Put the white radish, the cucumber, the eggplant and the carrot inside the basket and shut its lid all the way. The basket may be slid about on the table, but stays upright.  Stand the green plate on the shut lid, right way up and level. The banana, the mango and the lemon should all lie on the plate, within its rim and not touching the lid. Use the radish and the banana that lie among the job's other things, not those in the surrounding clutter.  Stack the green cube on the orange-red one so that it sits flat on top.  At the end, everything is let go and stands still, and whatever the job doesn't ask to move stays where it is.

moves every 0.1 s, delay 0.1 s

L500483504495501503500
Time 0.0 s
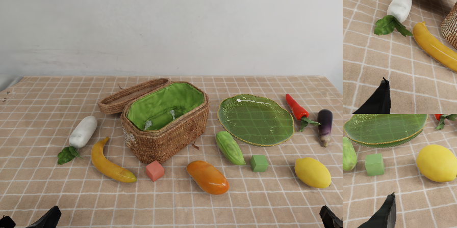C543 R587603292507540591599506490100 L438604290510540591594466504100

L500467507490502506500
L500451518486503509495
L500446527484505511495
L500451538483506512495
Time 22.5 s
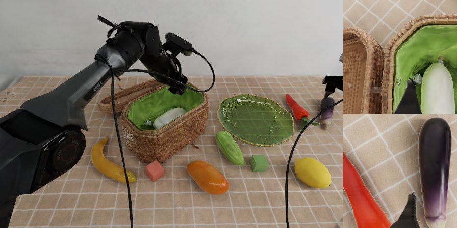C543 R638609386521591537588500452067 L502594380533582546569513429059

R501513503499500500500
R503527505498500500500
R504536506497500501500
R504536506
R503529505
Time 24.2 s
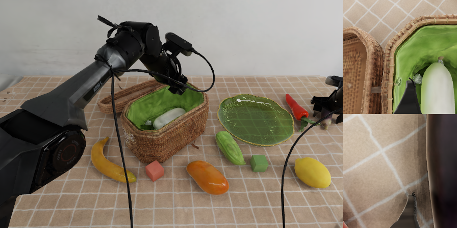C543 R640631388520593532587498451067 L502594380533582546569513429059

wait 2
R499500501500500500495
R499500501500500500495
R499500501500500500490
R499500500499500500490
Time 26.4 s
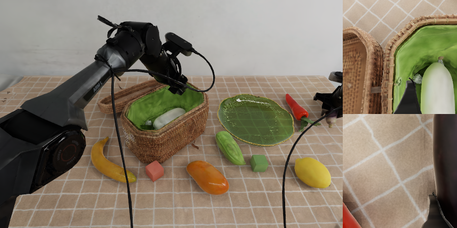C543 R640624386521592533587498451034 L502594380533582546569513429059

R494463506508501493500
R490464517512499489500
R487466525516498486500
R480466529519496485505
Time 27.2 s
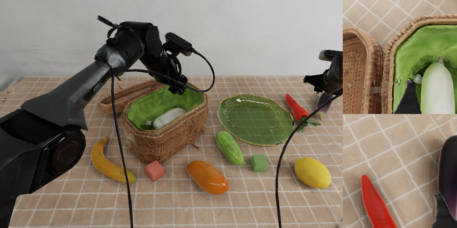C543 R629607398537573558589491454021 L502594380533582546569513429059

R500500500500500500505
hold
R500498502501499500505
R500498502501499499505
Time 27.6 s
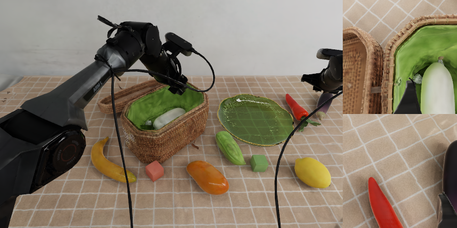C543 R629607397537574556588491454016 L502594380533582546569513429059

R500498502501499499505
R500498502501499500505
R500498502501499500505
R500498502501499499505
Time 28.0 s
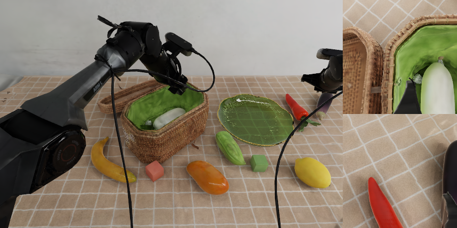C543 R629607397537574556588491454008 L502594380533582546569513429059

R500498501501500500505
R499499501501500500505
R500499500500500500505
R500500500500500500505
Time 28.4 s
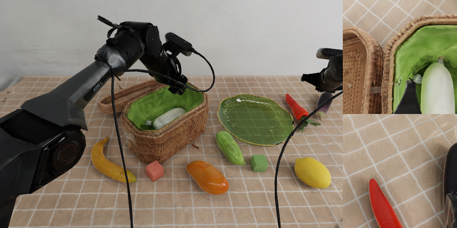C543 R629607398537573557589491454001 L502594380533582546569513429060

R500499500500500500505
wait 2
R502500499500501501521 L509497494498495497500
R503500499500503501521 L518494488495489495500
R505501499500504502518 L526492482493484492500
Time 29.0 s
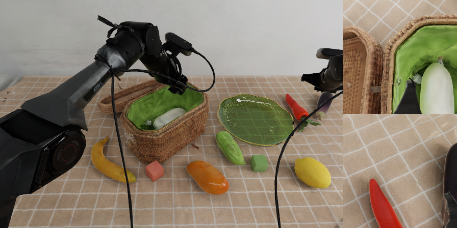C543 R629607398537573557589491454020 L503593379533582546573509432060

R506501499500505502507 L533491476492481491500
R507502498500505502508 L534495474492480491500
R508503497499506502505 L532496475492479491500
R510503496499506502510 L530499475492479491500
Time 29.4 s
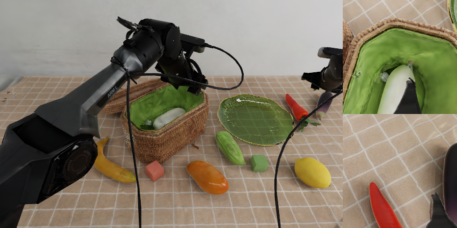C543 R630606398537574557587494451031 L514591371531583546586496449060

R511504496499507502508 L529500475493478491500
R512504496499507502511 L528505474493478491506
R511504496499507503507 L528508473493478491506
R511503495499507503510 L527511473493478492506
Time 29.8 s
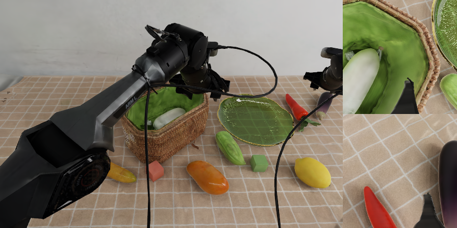C543 R632607397539574554584495446045 L524594362528585545595484472065

R511503495499508503507 L528510473494478491500
R510503496500507503510 L528512473495478491500
R509504496499507502506 L527518472494478492500
R508503496499505501500 L519513482497485495500
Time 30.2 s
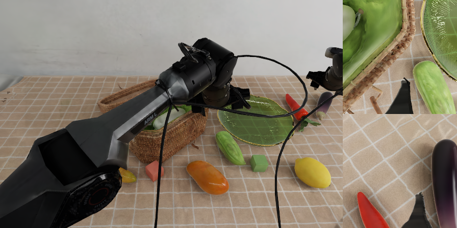C543 R634607397540575552581498441057 L533597352525586546596474498068

R507503496499505501506 L516513484497487496500
R507502496499504501506 L514515484497488497500
R507502496499504501500 L514516483497487497500
R507502497499503501500 L511514486498490499500
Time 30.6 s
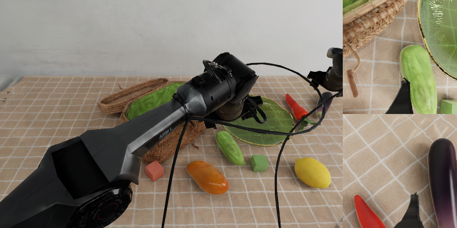C543 R635608396541576551579499438063 L539601346522586546594468515068

R507503497499503501506 L508512488498492500500
R506503497499503501506 L506511490499493500500
R505503497499503501500 L505508491499494500500
R505503497499503501500 L506506491500495499500
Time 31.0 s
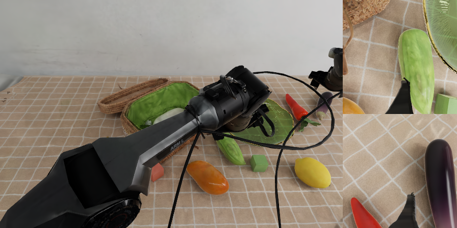C543 R636608396542576550578499437068 L541604343520587546592467522068

R505502497499503501500 L505507492500496500500
R505502497499503501500 L504507492500496500500
R505502497500503501500 L505506493500496500500
R505502497500503501500 L505507493500496500500
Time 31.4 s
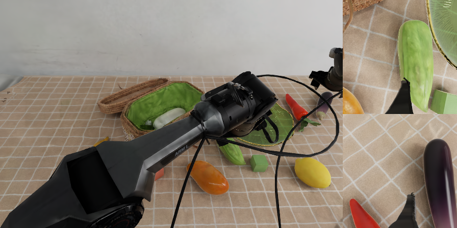C543 R636608396542576550577499436068 L543606341519587546590466527068

R504503497 L504505495
R503502497 L502502497
R502502498
R501502498
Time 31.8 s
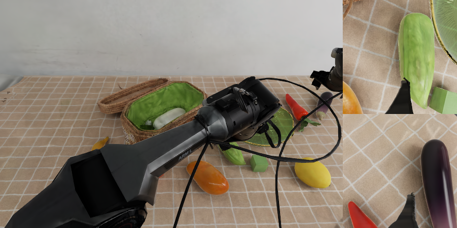C543 R637608396542576549576500435068 L544607340519587545589466529068

R501502499
hold
hold
hold
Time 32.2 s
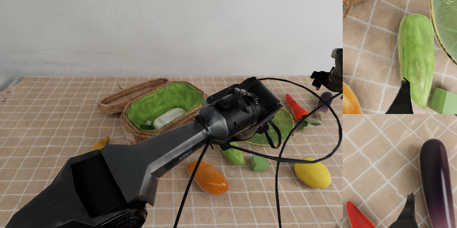C543 R637608395542576549575500434068 L544607340518587546590466529068

hold
hold
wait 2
L501516503498501503500
L503530507497502505500
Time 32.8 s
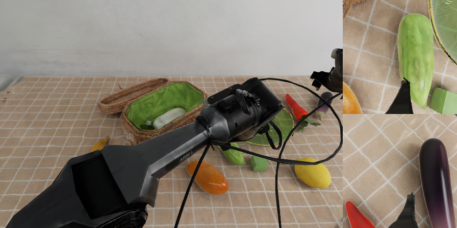C543 R637608395542576549575500434068 L544608340517587546590467529068

L503529507497502504500
L501528507497501503495
L501524508498500501495
L501521509498500500500
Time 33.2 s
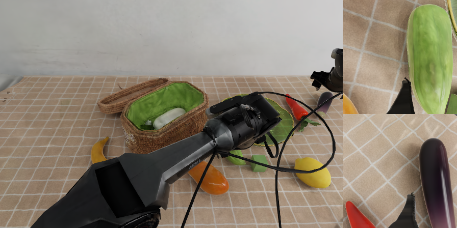C543 R637608395542576549575500434068 L545618341513589544592473529064

L501515507
L502512507
L502509507
L503508507500501498500
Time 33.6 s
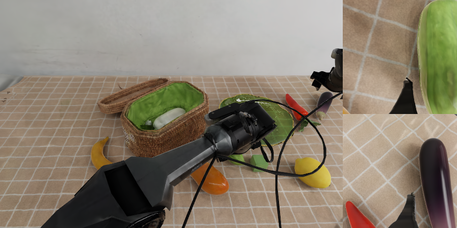C543 R637608395542576549575500434068 L544624343511590542592475529064

L503508506
L502509505
L502507505
L502506506
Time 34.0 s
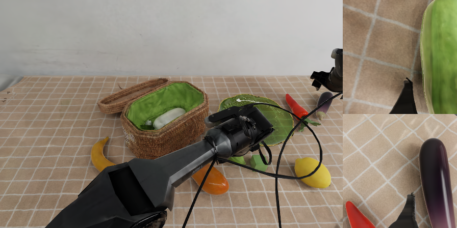C543 R637608395542576549575500434068 L545627343511590542593475528064

L501508506499500499500
L501507505
L500504504
L499500502
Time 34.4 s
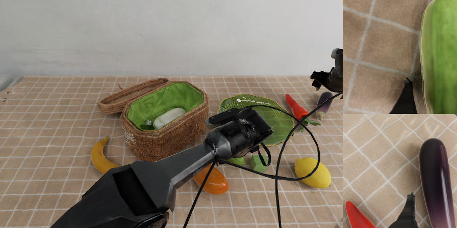C543 R637608395542576549575500434068 L545630344511590542593475528064

L499497502
L499497503
L499497502
L500497502
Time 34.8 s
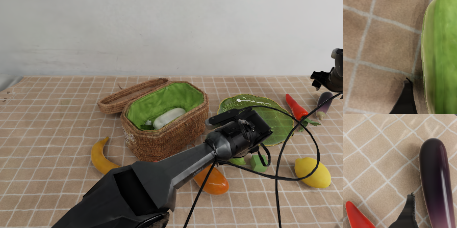C543 R637608395542576549575500434068 L545630344511590541593475528064

L500497502
L500497502
hold
hold
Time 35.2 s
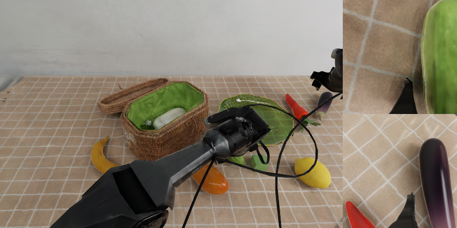C543 R637608395542576549575500434068 L545629345512590541592475529064

hold
hold
L500500499500500500460
L500500499500500500460
L500500499500500500460
